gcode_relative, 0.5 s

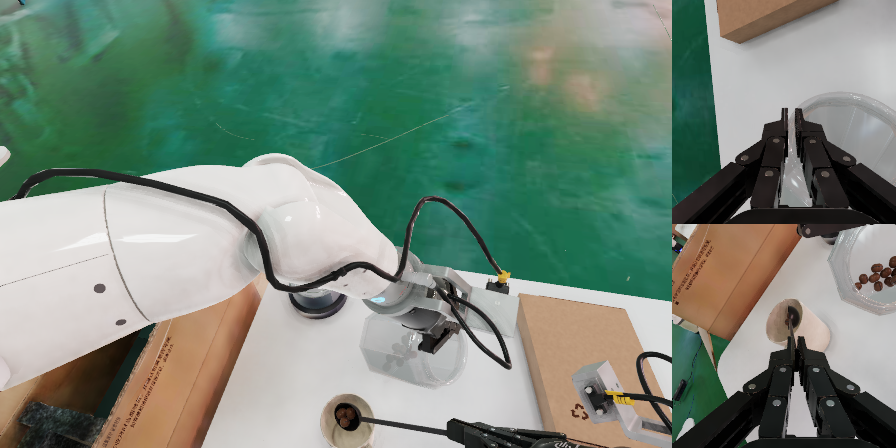R 363 -18 185, 23 85 -46, 57 -51 -65, 3. L 524 -13 144, 30 -37 -88, -93 9 -36, 6. Camera 222 36 729, 60 23 -76, 23 -97 -11

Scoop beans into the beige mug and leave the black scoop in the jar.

T1 G91 G1 X-20.5 Y7.9 Z4.8 A-30.8 B-44.0 C45.4 S0.0
T2 G91 G1 X0.0 Y0.0 Z0.0 A0.0 B0.0 C0.0 S0.0
